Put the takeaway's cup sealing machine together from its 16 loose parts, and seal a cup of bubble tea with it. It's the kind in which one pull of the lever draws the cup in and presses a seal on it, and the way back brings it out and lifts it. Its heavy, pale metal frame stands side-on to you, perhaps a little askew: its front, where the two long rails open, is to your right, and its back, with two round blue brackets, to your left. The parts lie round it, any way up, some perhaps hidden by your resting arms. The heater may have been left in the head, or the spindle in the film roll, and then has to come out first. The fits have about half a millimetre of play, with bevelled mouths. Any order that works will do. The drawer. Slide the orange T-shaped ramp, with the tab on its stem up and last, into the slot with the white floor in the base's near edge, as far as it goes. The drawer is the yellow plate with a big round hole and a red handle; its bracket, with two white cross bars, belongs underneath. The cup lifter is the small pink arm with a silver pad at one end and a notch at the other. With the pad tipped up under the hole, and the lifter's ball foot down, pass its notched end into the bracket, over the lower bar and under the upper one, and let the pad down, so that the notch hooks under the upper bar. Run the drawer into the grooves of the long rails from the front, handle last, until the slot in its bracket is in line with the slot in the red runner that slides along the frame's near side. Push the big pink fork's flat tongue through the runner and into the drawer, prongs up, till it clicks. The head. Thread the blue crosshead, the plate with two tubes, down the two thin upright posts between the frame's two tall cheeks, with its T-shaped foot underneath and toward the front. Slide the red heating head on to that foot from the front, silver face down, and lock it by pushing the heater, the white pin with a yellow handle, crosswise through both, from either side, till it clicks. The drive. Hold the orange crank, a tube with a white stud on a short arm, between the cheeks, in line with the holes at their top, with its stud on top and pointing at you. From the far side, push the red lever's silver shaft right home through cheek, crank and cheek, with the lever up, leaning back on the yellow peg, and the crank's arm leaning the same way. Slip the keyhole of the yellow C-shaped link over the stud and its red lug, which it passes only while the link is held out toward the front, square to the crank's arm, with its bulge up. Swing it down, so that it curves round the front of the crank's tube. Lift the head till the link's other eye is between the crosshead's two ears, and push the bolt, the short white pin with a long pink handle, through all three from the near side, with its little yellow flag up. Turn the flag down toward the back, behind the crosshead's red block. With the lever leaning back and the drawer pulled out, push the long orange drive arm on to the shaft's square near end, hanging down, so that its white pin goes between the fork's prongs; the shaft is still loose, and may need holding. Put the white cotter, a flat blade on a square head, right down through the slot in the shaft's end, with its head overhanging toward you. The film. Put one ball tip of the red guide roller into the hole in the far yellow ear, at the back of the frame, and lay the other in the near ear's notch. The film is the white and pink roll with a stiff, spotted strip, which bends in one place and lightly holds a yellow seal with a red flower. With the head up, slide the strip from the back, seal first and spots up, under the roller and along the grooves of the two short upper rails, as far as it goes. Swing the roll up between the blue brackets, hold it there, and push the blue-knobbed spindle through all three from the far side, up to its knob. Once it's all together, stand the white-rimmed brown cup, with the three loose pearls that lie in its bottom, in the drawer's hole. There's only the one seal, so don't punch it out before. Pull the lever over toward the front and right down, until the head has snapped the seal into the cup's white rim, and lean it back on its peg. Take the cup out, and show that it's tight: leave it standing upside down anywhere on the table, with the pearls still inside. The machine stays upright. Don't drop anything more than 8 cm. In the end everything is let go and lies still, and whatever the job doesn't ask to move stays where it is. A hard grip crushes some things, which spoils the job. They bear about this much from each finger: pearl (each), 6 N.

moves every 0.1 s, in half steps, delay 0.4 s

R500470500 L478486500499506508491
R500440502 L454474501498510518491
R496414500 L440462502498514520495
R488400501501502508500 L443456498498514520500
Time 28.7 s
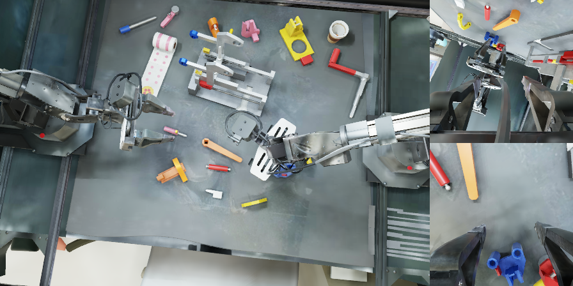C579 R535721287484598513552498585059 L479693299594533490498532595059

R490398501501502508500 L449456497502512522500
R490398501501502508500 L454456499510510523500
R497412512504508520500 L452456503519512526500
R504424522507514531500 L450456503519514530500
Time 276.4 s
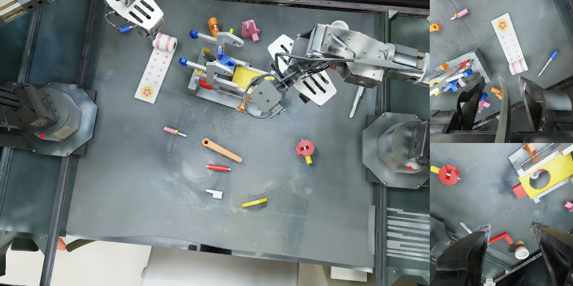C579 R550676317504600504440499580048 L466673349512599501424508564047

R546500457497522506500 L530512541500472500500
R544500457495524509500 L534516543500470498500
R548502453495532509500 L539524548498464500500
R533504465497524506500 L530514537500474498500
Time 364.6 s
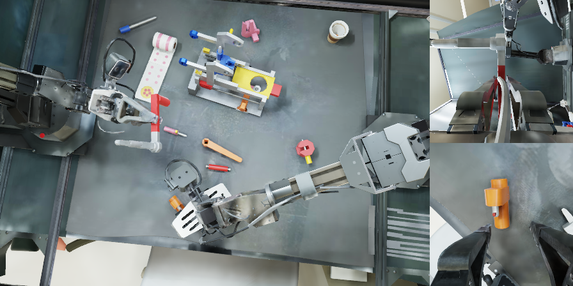C579 R488722248464593502575527561047 L475666296591469473535593511009

R494482484 L496516496
R496482484 L496516498
R497482486 L496516496
R495484486 L496516496
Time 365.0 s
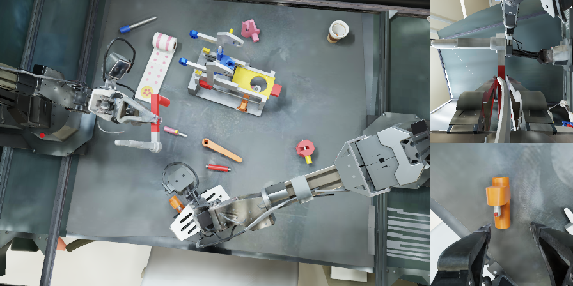C579 R487723248466594503574525562047 L475666296591469473535593511009

R496484484 L496516496
R496484484 L496516496
R495482486 L496516498
R496484484 L496516498
R496482484 L496516496
R496484484 L496516496
R495482486 L496516496
R497482486 L496516496
R496484484 L496516496
R495484486 L496516498
R496484484 L496516496
R497482486 L496516496
R496482484 L496516496
R496482484 L496516498
R495482486 L496518498
R495482486 L496516496
R496482484 L496516496
R495482486 L496516496
R491482487499498508500 L496516496
R485486487499498508500 L496516498
R487486487499498508500 L496516498
R487490487499498506500 L496516496
R483486488499496508500 L496516496
R483486488499496508500 L496516496
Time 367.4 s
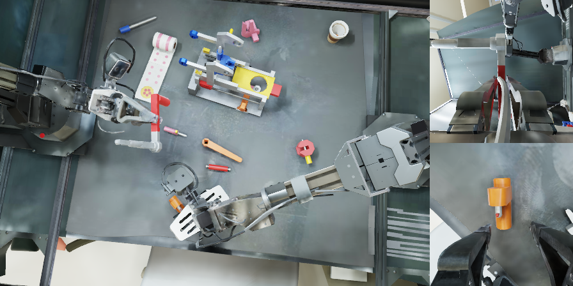C579 R486723248464593503574526562047 L475666296591469473535593511009

R485482489499498508500 L496516496
R489484491499500506500 L496516496
R491484493 L496516498
R493482493 L496516496
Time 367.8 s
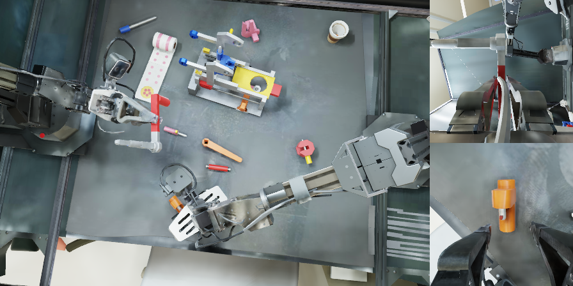C579 R485724247463593502572527563047 L475666296591469473535593511009

R493482493 L496514496
R493480491 L496516496
R493480491 L496516496
R491480491 L496516496
R493482493 L496516496
R493482493 L496516496
R493482493 L496516496
R493480491 L496516496
R493480491 L496516496
R493484493 L496516496
R493482493 L496516498
R495482490 L496516496
R493482493 L496516496
R493482493 L496516496
R493482493 L496516496
R493482493 L496516496
R493482493 L496514496
R493482491 L496516498
R493482493 L496516498
R493482493 L496516496
R493482493 L496516498
R493486491 L496516496
R491492491 L496516496
R489494493 L496516496
R487496493 L496516498
R487496493 L496516496
R487494493 L496516496
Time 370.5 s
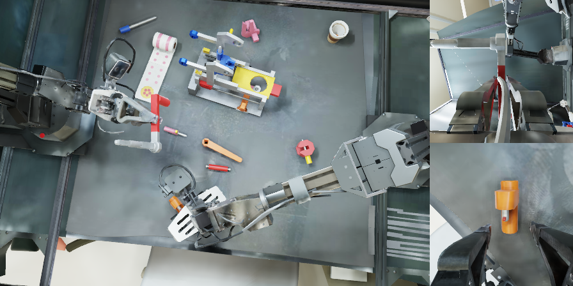C579 R485725247462593502572528564047 L475666296591469473535593511009

R487492493 L496516496
R485494495 L496516496
R485492495 L496516496
R486492497 L496516496
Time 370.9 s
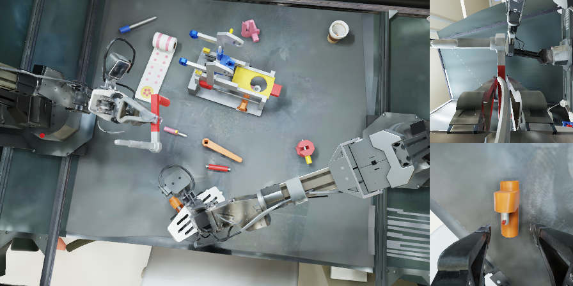C579 R484727247463593502572527564047 L475666296591469473535593511009

R486496499500502502500 L496516498
R486496501 L496516498
R490496501 L496516496
R494498503 L496516496
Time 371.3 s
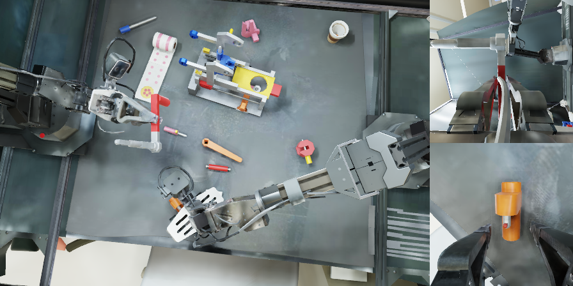C579 R483728246462592502572528564047 L475666296591469473535593511009

R496498502 L496516496
R496496502 L496516498
R496496502 L496516498
R496496500 L496516496
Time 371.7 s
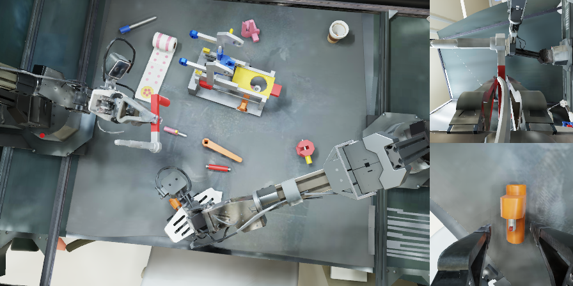C579 R482728246462592502572528564047 L475666296591469473535593511009

R496496502 L496516498
R496496502 L496516496
L496516496
L496516496
R496498502 L496516496
R498498502 L496516498
R496498502 L496516496
R496498502 L496516496
L496516496
R498496502 L496516496
R498498502 L496516496
L496516496
R498498502 L496516496
L496516496
L496516496
L496516496
R498498502 L496516496
R496498502 L496516496
L496516496
R496494502 L496516496
R498492502 L496516496
R498492504 L498514498
R498492504 L498508498
R498494504 L498504498
R498492502 L500504498
R498492502 L500504498
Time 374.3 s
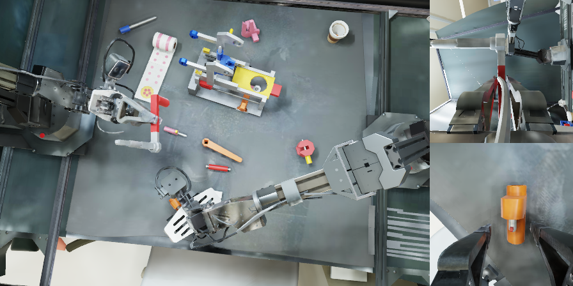C579 R482728246462592502572528564047 L474667296592470473533594511009

R498492502 L500504498
R498492502
R498492502
R498492504
R498494502 L500504498
R498492502
R498494502
R498492502
R498492502
R498492502
R498494502
R498494502
R498492500
R498494502
R498492502
R498494500
R498494500
R498494502
R498494500
R498492498
R498496502500500500460
R498494498498500500460
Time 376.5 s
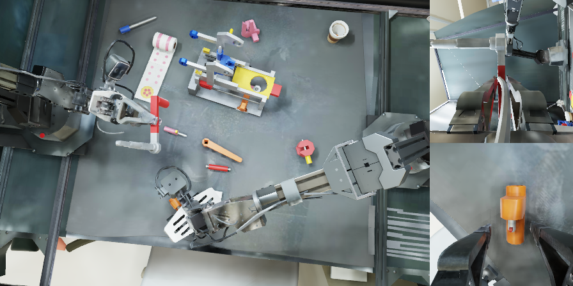C579 R482728247462592503572528564047 L474668295592471473533594511009

R498494498498500500467
R497492494498500502478
R499496494500500502478
R497492494500500502478
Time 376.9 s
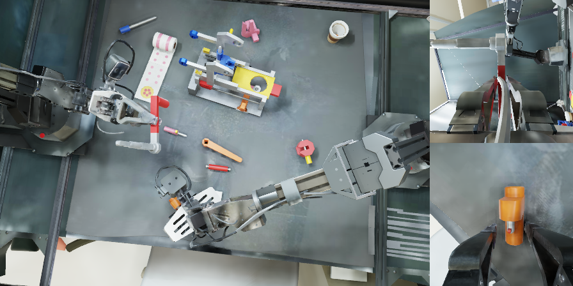C579 R482728247462593503572528563022 L474668295592471473533594511009

R499494494
R497492492
R499494492
R497492492
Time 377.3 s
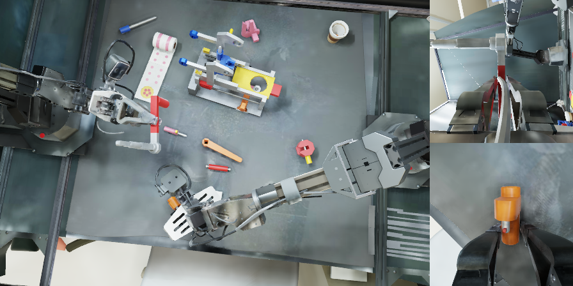C579 R482728248462593503573528563022 L474668295592471473533594511009

R497494492
R499496492
R499496492
R497494492
R499494490
R499494490
R497494492
R497494492
R497492490
R497494492
R497492492
R497494492
R497494492
R497496492
R497492492
R499496492
R497494492
R497494492
R497492492
R497494490
R499496492
R497496492 L519494524506486499492
R497494492 L535490549514472499492
R497494492 L533488545512476499492
R497474490 L534484555510472499492
R497456492 L539484564512468501492
R497456492 L532482555510474499492
R509446511498504502490 L528482561510472501492
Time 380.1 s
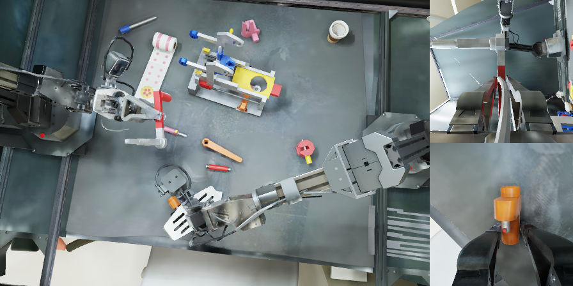C579 R482728248463593503573527563022 L478669300595474480530593520009

R519430530498512502490 L531480571512466503492
R519436530498512502490 L526480560508472501492
R526448542498516500490 L522482554506476501492
R535454551500518500490 L518482557506476503492
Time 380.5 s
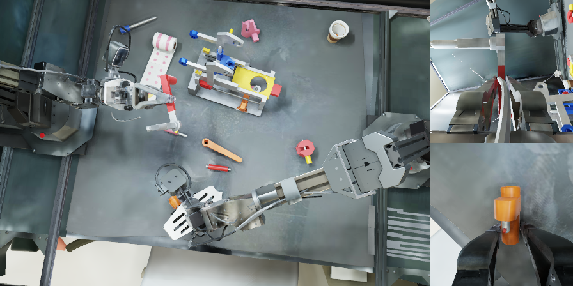C579 R483726248464593504574526562022 L482668310597477494524592531009

R542452560500522498490 L520482562508474503492
R533460547500516500490 L515480549506480501492
R533462547500516500490 L513482549504480502492
R539464550502518498490 L514482555504478504492
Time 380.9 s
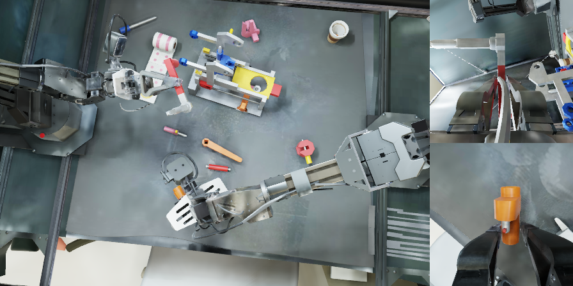C579 R487718256466594507580525555022 L486668320598481509514591539009

R544458560502522498490 L514480563507474505492
R533464547500518498490 L511480549504480504492
R533466547500516498490 L507480548502482504492
R539466550500518496490 L507478554503480506492
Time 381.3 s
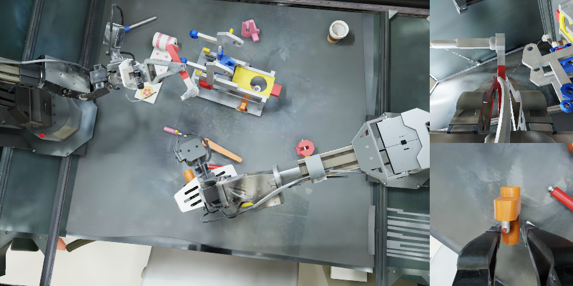C579 R493713265469594511586523545022 L488668328597485521505590544009

R546462560500522496490 L506480564505476508492
R535468547500518498490 L505480550503482506492
R535470547502516498490 L505484550503482506492
R539468550502518498490 L505486554503482510492
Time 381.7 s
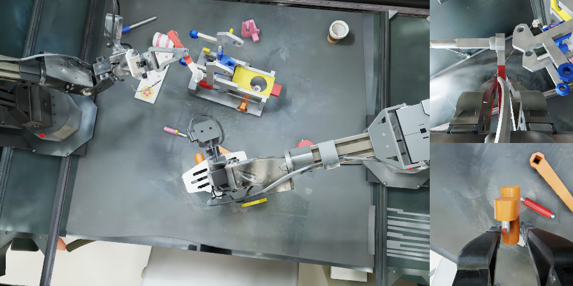C579 R499709274473595515592520535022 L489668337594491532493589546009

R546464558502522496490 L506488562503480512492
R537474547500516496490 L507488548501484508492
R537476549500518496490 L509492545501486512492
R541472550502520496490 L509498547502486516492
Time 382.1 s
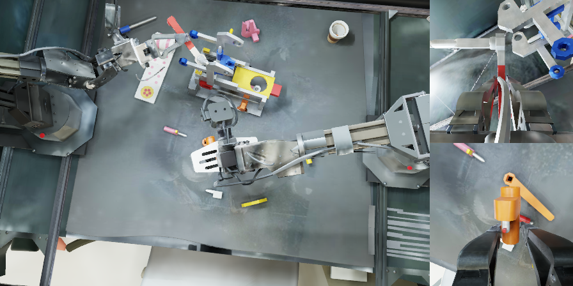C579 R505704284477596518595518524022 L489668346590497543481587546009

R548468557502522496490 L510502557502484520492
R537476545502516496490 L508496543501488512492
R537476549502516496490 L510498543499490512492
R541476552500518496490 L511500549500492516492
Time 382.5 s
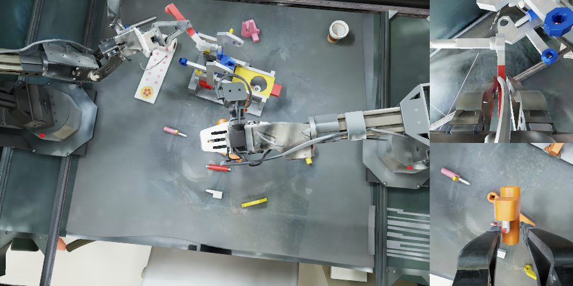C579 R511699293482596521598516512022 L489670354586505551468584545009

R546468560502522496490 L512504555498490522492
R535478547500518496490 L508496543500492516492
R537478545499518494490 L514496539497498514492
R541476550501520494490 L516496543498500518492
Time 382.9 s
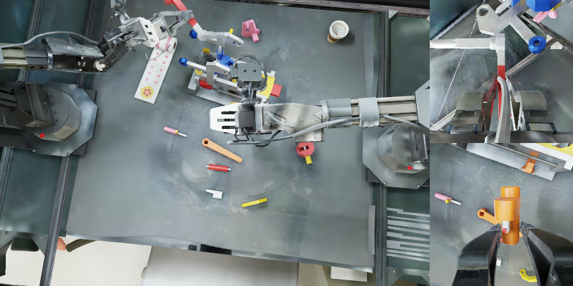C579 R518695303487596523599513502022 L490673361581515557456579543009

R546470558502522496490 L515498551498500522492
R533476547502518498490 L514494539497500514492
R533478545500518496490 L521490532499504512492
R539474550500520496490 L531486527503512514492
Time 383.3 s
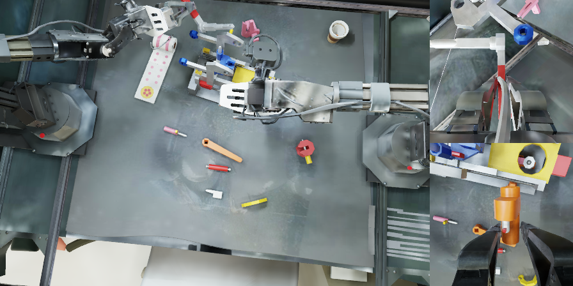C579 R524691312493597525599510489022 L491676368577527558444572540009

R544468560502522496490 L535486527504514516492
R531472547502516498490 L526484523503510512492
R512484523502508500490 L538482518505516512492
R502492504 L550480517510524515492
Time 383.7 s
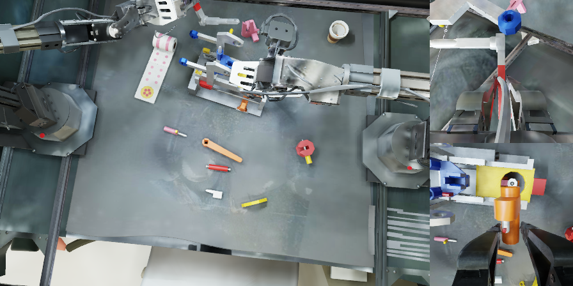C579 R531687321499597526597507478022 L494678374574537556436565542009

R496494498 L556480518514532517492
R496494496 L558478516514536517492
R496494496 L556472516518538516492
R496494496 L554470517520538514492
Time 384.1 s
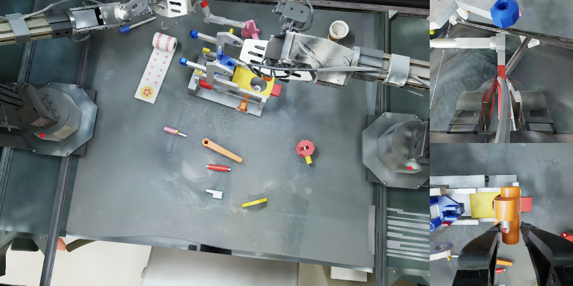C579 R535684328502597526595506470022 L499679376576544548435555552009

R496494496 L552464517521538508492
R498496496 L550460517521538504492
R498496496 L548456515520538498492
L546454514520540496492
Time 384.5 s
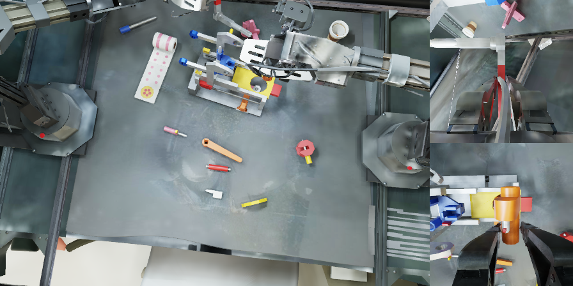C579 R535684328502596526595506470022 L509680378579551534443542571009

R498496498 L542450514519538494492
R498496496 L540446514519538492492
R498496496 L538444514521536490492
R498498496 L533442513523536488492
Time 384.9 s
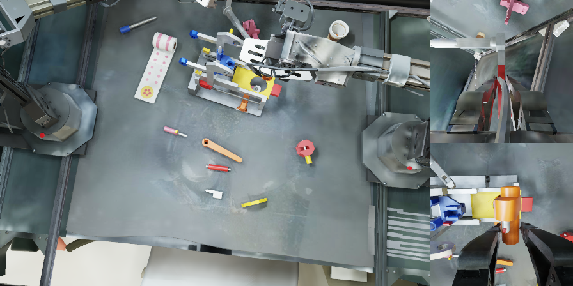C579 R535684328502596526595506470022 L517678380584551520462529588009

R498496498 L529444511524538483492
R498496496 L523448512524538481492
R498496498 L517458512522536480492
R498496496 L513466511520534478492
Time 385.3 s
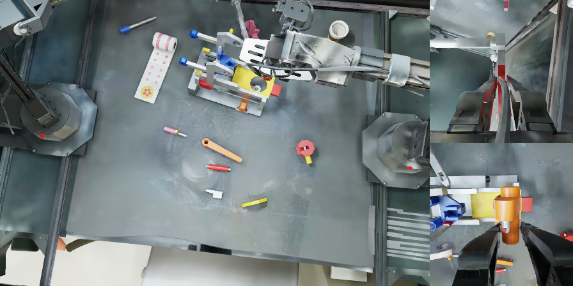C579 R535684328502596526595506470022 L523675382587549505485517597009

L511472507513534473492
L508472503509534467492
L506464497498528462492
L505456493488524459492
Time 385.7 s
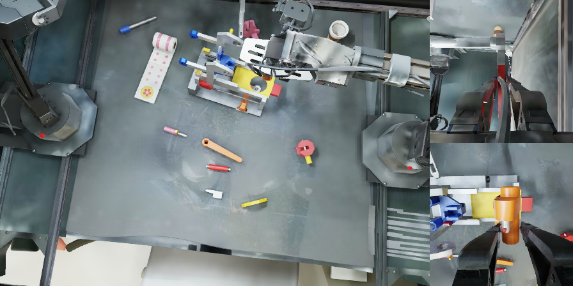C579 R535684328502596526595507470022 L526675384590542491509503600009

L503442494486518461492
L503440494484514465492
L502438496487510467492
L500444498491508473492
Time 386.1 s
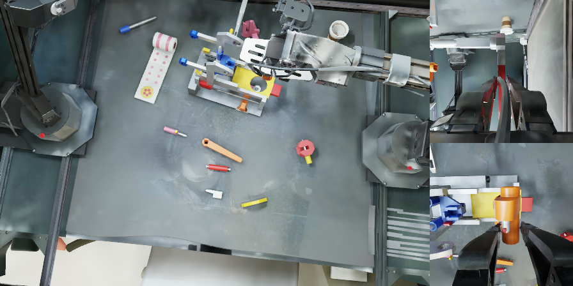C579 R535683328501596527595507470022 L527676383593526474527499596009

L498448500496504482492
L498454502499502488492
L496454504501500490492
L498454502503502490492
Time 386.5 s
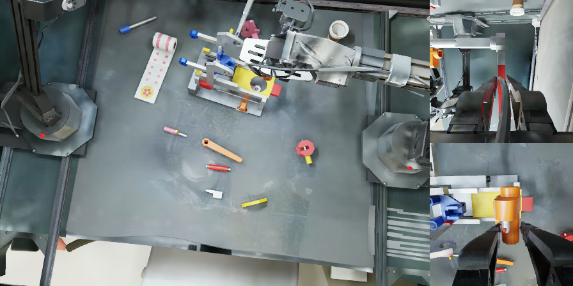C579 R534683328501596527595507470022 L528674382594510466534503594009

L496458502503500492492
L496458502503500492492
L496458502501500492492
L496456502503500492492
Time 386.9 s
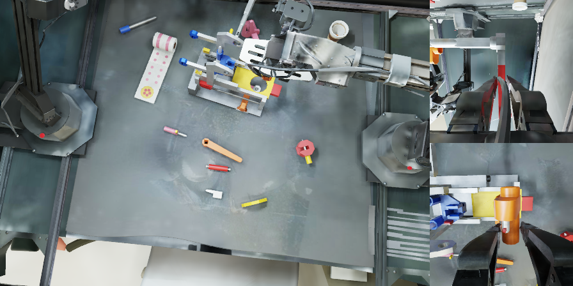C579 R534683328501596527595507470022 L528673382594508466534503594009

L496456502503500492492
L496458502501500492492
L496456500503502490492
L496456502503500492492
L496456502503500492492
L496458500501500492492
L496456500501502492492
L496458500501502492492
L496456500503502492492
L496458500501500492492
L496456502501500492492
L498456502501500492492
L496458500501500492492
L496458500501500492492
L496458502501500492492
L496456500501502492492
L496458500501502492492
R480500504 L494448499503500488492
R467502507 L494444497504498483492
R462508506498502498490 L491442495504496483492
R474510503 L491442493503498486492
R478510502 L491438491503498486492
R478510502 L491434489505498485492
R478512502 L491432491505498485492
R482510502 L493434491505500485492
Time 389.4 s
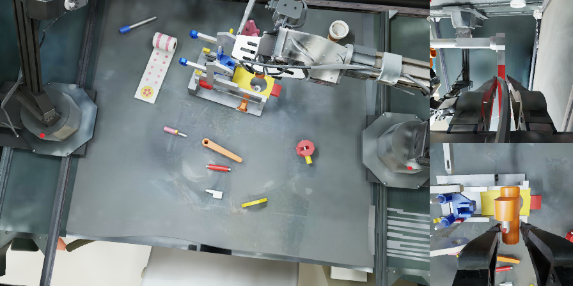C579 R529682329500596527595508470022 L528673382594506468532502595009

R484512500 L493436489505500487492
R482510502498500500490 L493436489505500487492
R482510500 L493436489505500487492
R486510501 L493438489505500487492
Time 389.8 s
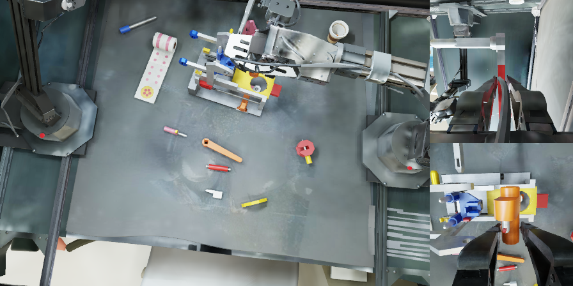C579 R526682329501596527595508470022 L528672382595503469531501595009

R492510501 L493440489505502487492
R496510500 L495440488503502488492
R498510500 L495440488503502490492
R498508500 L495442488503502490492
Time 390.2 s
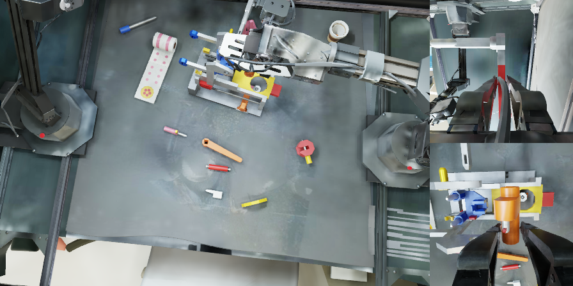C579 R524682330500597526595509469022 L527671382596502470530500596009

R498510500 L495442488503502490492
R500512500 L495444488503502490492
R500510500 L495444488503502490492
R498510500 L493442491505502489492
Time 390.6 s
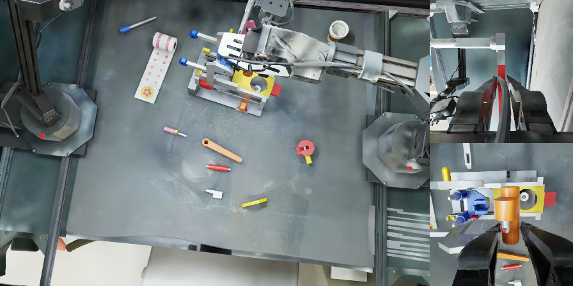C579 R523682330500597526595509469022 L527671382596502471529500596009

R498510500 L495442488505502489492
R498510500 L495444488503502490492
R498510500 L495444488505502489492
R500510500 L495442488503502490492
R500510500 L495442488503502490492
R498510500 L495442488503502490492
R500510498 L495442488503502490492
R500510500 L495442488503502490492
R498510500 L495442488503502490492
R500510500 L495444490503502490492
R500512498 L495442488503502490492
R498510500 L495456490503502492492
R500510500 L497464492503502494492
R500510500 L497466492501502494492
R500510500 L497466492501502494492
R500510500 L497466492501502494492
R500510498 L497466492501502494492
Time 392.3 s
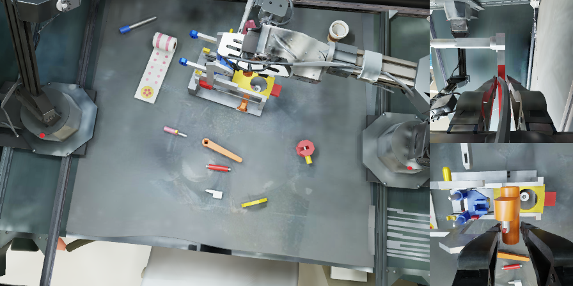C579 R523682330500596526595509469022 L527668382596500471529499596009

R494512501 L497466492501502494492
R488512503 L497466492503502494492
R486512503 L497466492503502494492
R486512503 L497464492501502494492
R486512505 L497464492501502494492
R486514505500502496490 L497464492503502494492
R492512503 L497466492503502494492
R496510502 L497466494501502494492
R498508500 L497466492501502494492
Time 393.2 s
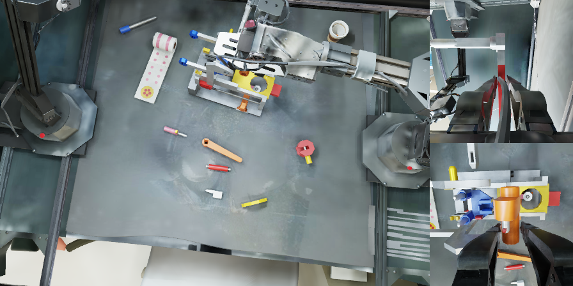C579 R521683330500597526595509469022 L527668382596500471529499596009

R498508502 L497466492501502494492
R498510500 L497466492503502494492
R498510502 L497466492501502494492
R498508500 L497466492501502494492
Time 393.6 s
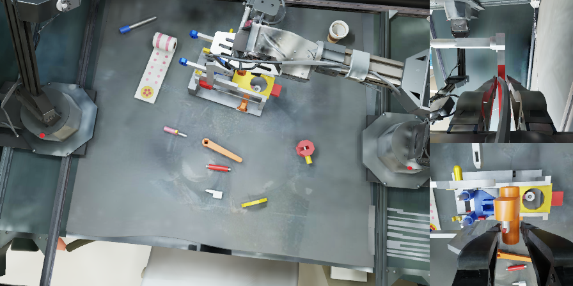C579 R520683331501597526595508469022 L527668382596500471529499596009

R500508502 L497466492501502494492
R500508502 L497466492501502494492
R498508500 L497466492501502494492
R498508500 L497464492503502494492
R500510502 L497466492503502494492
R500510500 L497466494501502494492
R500508500 L497466492501502494492
R500510500 L497466492501502494492
R500508500 L497466492503502494492
R500510500 L497466492501502494492
R500510500 L497466492501502494492
R500510500 L497466492501502494492
R500508500 L497466492501502494492
R500508500 L497466492501502494492
R500508500 L497466492503502494492
R500506500 L497466492503502494492
R500504500 L497472494
L500474496
L500476496
L500480496
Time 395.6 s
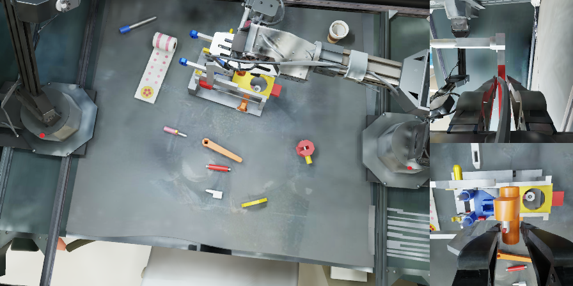C579 R519684331501597526595507469022 L527667381595499470530498595009

L500482496
L500480498
L500482500
L500482498
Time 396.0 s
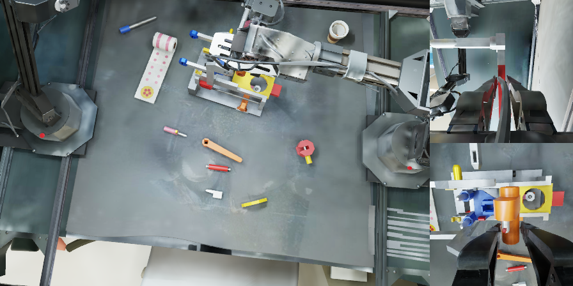C579 R519684331502597526595507469022 L526666381595499470530498595009

L500484498
R496500502 L500482498
R490498503 L500482498
R486496505 L500482498
R486496505 L500484498
R484498506 L502488500
R483496508 L502494500
R484496506
R484496506
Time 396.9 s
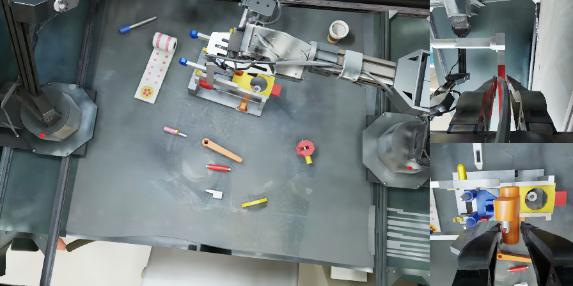C579 R518684331503597526595506468022 L526665381595498470530497595009

R484496506498500504490
R484494506
R484496506
R484494506
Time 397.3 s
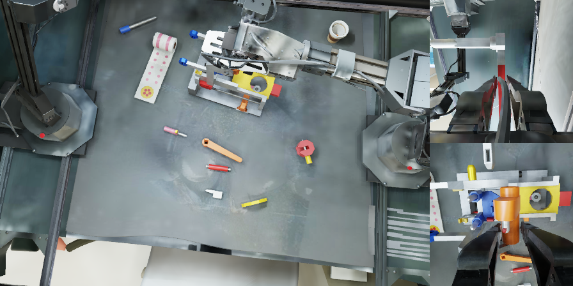C579 R515684332502596526595507468022 L526664381595498470530496595009

R490496505
R496496502
R498496500
hold
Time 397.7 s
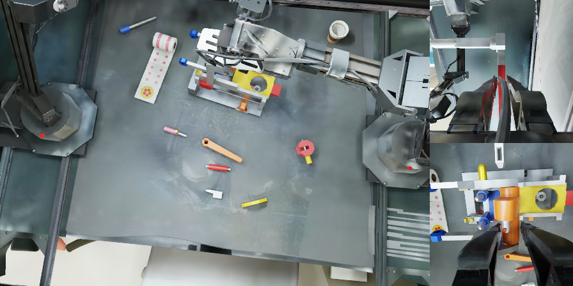C579 R513684333501597526594507468022 L526664381595498470530496595009

R498496502
R498496502
R498496502
hold
R498494502
R500496500
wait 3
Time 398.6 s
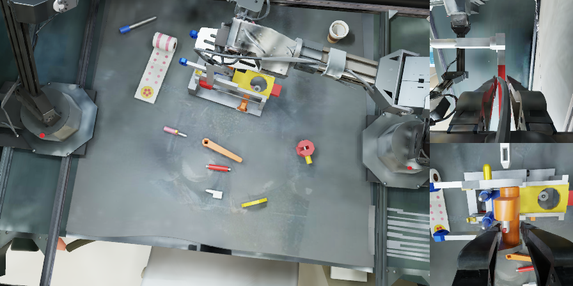C579 R512684333501597526594508468022 L527664381595498470530496595009

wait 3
L502506502
L503508506498500502492
L503506506
L502510504
L502512504
L502512504
L502512504
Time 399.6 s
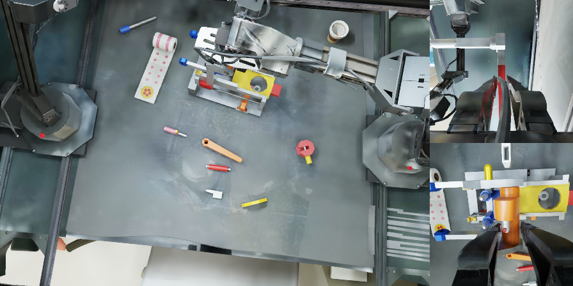C579 R512684333501597526594508468022 L527663381595498470530496595009

L500514504
L500514504
L500512504
L500512504
L500510502
L500510504
L500508504
L500508504
L500508504
L500506502
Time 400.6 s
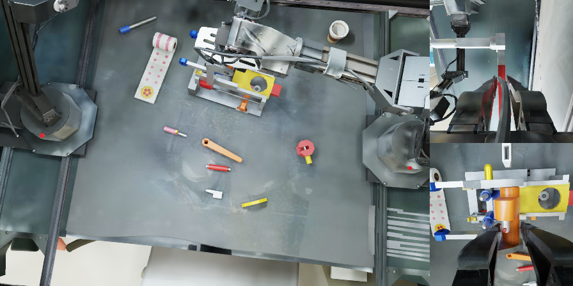C579 R512684333501597526594508468022 L527663381595498469531497595009

L500506502
L500504502
L500506502
L500506502
L500506502
L500506502
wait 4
L500506500
L500506500
